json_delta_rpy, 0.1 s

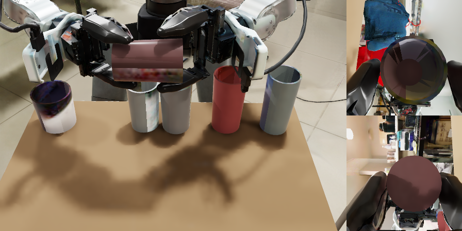R 398 -86 114, 70 72 -1, 0 -1 -100, 52. L 400 -33 116, 59 -81 1, 1 1 100, 74. Camera 806 -57 374, -75 5 -66, 8 100 -1

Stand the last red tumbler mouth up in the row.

{"right": {"grip": 0.15}, "left": {"grip": 1.00}}
